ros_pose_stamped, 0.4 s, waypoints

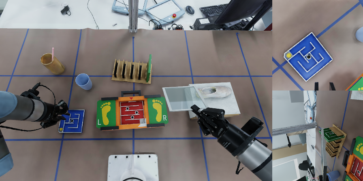R 298 -229 337, 75 53 -39, -45 -2 -89, 6. L 310 322 164, 6 -14 -99, 77 -62 14, 24. Camera 191 -3 820, 35 -2 -94, -2 -100 2
right_pose: {position: {x: 0.2975, y: -0.2292, z: 0.3367}, orientation: {x: -0.687, y: 0.471, z: -0.192, w: 0.520}}
right_gripper: {position: 0.0059}
left_pose: {position: {x: 0.3101, y: 0.3216, z: 0.1644}, orientation: {x: 0.901, y: 0.426, z: -0.001, w: 0.078}}
left_gripper: {position: 0.0242}

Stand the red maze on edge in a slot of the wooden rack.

right_pose: {position: {x: 0.2975, y: -0.2292, z: 0.3367}, orientation: {x: -0.687, y: 0.471, z: -0.192, w: 0.519}}
right_gripper: {position: 0.0002}
left_pose: {position: {x: 0.3466, y: 0.1220, z: 0.1215}, orientation: {x: 0.750, y: 0.593, z: -0.147, w: 0.253}}
left_gripper: {position: 0.0243}
